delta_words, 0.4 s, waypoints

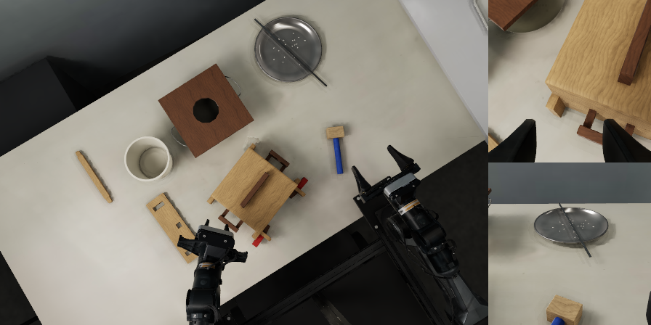R 334 1159 119, -49 26 83, 87 4 50, 100. L -62 1137 -48, 7 75 66, 96 13 -25, 41. Camera 1331, 0 100 10, 100 0 0

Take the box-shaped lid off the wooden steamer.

L right 90 down 20 away 90 tipnear 22 cw 22 tipleft 2 close 1
